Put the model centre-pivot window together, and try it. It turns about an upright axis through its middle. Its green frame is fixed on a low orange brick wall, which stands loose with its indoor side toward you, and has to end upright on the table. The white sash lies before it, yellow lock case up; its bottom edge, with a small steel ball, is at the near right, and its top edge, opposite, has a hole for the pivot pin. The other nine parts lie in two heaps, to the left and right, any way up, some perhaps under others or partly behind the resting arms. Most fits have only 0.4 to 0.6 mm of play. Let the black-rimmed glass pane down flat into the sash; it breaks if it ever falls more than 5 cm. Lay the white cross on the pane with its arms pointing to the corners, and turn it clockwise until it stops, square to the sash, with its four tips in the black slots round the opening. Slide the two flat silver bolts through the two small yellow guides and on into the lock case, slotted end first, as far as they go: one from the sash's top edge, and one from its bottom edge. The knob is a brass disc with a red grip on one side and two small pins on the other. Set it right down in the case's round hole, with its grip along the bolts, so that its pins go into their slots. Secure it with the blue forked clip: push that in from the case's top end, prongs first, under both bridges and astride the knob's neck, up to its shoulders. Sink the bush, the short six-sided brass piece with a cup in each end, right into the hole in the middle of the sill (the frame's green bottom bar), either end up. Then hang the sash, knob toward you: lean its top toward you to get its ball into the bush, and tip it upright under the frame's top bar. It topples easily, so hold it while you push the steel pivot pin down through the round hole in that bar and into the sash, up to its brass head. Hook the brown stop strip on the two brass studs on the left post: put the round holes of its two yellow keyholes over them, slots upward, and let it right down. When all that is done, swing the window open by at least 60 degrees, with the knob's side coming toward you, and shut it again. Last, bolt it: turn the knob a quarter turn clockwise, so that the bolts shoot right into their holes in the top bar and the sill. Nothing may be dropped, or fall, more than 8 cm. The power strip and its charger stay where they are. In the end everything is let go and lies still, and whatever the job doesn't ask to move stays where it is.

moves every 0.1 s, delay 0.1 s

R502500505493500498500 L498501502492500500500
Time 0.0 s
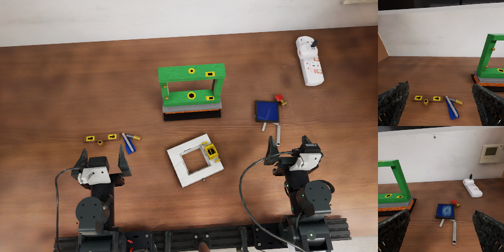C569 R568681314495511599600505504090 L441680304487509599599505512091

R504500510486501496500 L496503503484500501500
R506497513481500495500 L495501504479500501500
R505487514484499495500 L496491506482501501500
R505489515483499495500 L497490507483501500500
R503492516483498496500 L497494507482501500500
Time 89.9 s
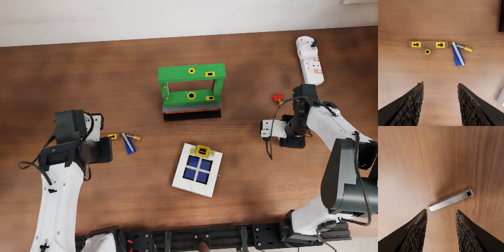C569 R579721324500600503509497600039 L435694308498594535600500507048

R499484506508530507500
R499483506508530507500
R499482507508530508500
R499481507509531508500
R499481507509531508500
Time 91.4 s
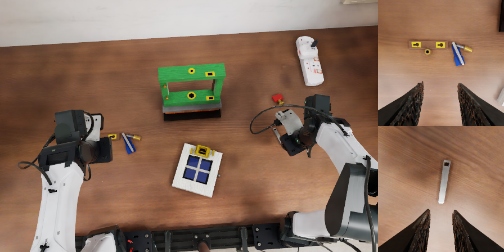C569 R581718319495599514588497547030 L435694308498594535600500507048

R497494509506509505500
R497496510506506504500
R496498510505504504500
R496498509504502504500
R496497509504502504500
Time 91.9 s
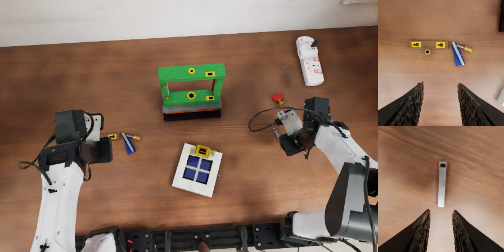C569 R581720320495598517592498539030 L435694308498594535600500507048

R496495508504502504500
R496494508504502504500
R496493508504502504500
R496493508504502504500
R497493507503502503500
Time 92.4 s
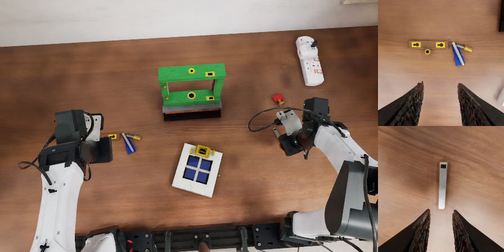C569 R581721320494598517592498539030 L435694308498594535600500507048

R498494507503501502500
R500494506503501501500
R501494506
R502494505
R502495505
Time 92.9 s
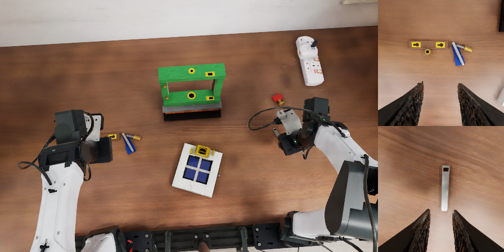C569 R579720321491598518593501538030 L435694308498594535600500507048

R502495505
R502495505
R502496504
R501498502
hold
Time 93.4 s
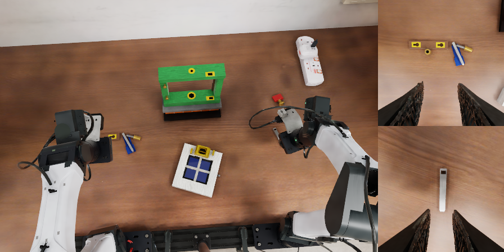C569 R580719322492598520593500537030 L435694308498594535600500507048

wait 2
R503504497
R505508495499501500500
R503512494
R499516492497500501500
R496520489496499501500
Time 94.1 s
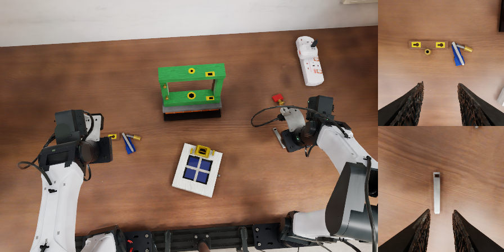C569 R581718324493597524593498536030 L435694308498594535600500507048

R495521485494499502500
R494523483492499502500
R494524484493499502500
R494525485493499502500
R494525483492499502500
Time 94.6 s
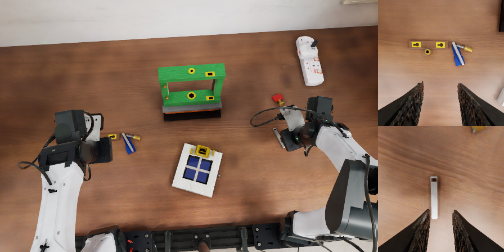C569 R582720325493596526593497536030 L435694308498594535600500507048

R494522483492499502500
R494520483493499502500
R494518483493499502500
R494517483493499502500
R494517483493499502500
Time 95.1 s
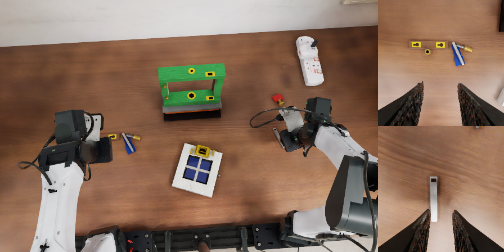C569 R582722326493596526593497536030 L435694308498594535600500507048

R494517483493499502500
R494514487494499501500
R496507493497499501500
R498503497
R498501498
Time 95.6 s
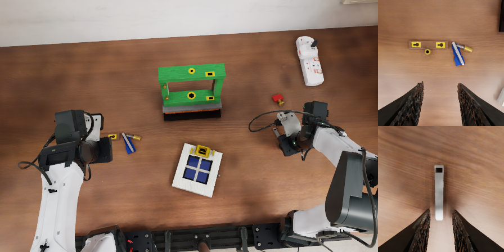C569 R581726322492598521593500536030 L435694308498594535600500507048

hold
hold
R499500500500500500492
R500500500500500500492
R500500500500500500484
R500500500500500500486
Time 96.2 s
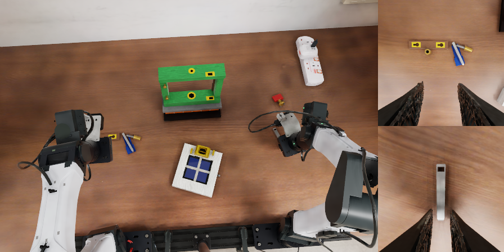C569 R580726321491598520593501536020 L435694308498594535600500507048

R500500500500500499489
R501500500500500499492
R501500500500500499492
R501500500500500499495
hold
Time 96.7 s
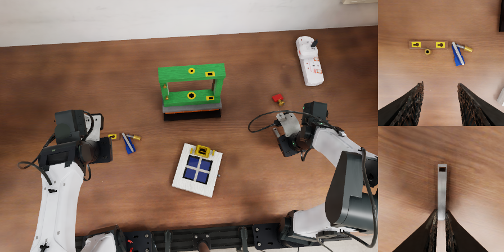C569 R580726321491598520593501536010 L435694308498594535600500507048

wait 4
R492491495500492499491
R483483491500485498491
R477473494503479498491
R477466502506477497491
R477468502506477497491
R476470501506476498491
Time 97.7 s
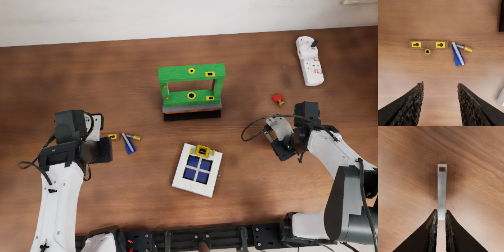C569 R572721316489598516584501554010 L435694308498594535600500507048

R476473501506476498491
R476474501506476499491
R475483495503476499491
R475490490501476499491
R475493490501476500491
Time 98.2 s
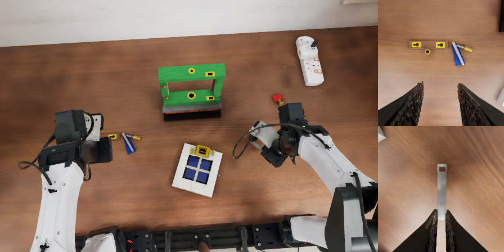C569 R561717311487599511563500578010 L435694308498594535600500507048

R475494490501477500491
R474496489501477500491
R475497489501478500491
R483497492501484500491
R486498496501489501491
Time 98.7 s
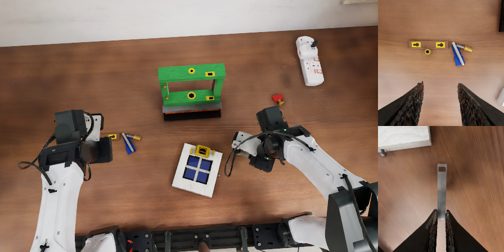C569 R550717307486599506536500593010 L435694308498594535600500507048

R487499499501493501491
R487500499500495501491
R489501501500497500491
R490501503500498501491
R491500505
